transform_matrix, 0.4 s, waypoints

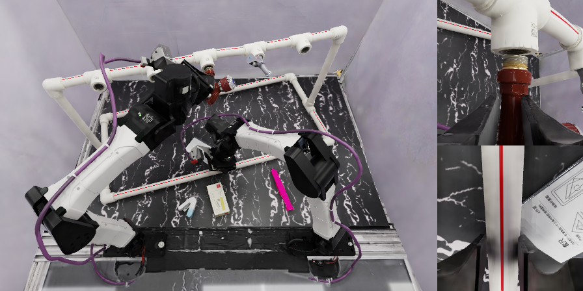R 267 13 23, -11 35 -93, 97 26 -2, 25. L 370 58 377, 95 -20 -22, 4 -66 75, 20. Camera -121 22 852, 51 1 -86, 0 -100 -1
right matrix: -0.236 0.965 -0.114 0.267 0.901 0.261 0.347 0.013 0.364 -0.021 -0.931 0.023; gripper: 0.025
left matrix: 0.295 0.039 0.955 0.370 0.727 -0.658 -0.198 0.058 0.620 0.752 -0.223 0.377; gripper: 0.020

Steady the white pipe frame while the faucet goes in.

right matrix: -0.238 0.966 -0.104 0.269 0.898 0.260 0.354 0.014 0.369 -0.009 -0.929 0.026; gripper: 0.000
left matrix: 0.290 0.041 0.956 0.377 0.727 -0.659 -0.192 0.059 0.622 0.751 -0.221 0.378; gripper: 0.000
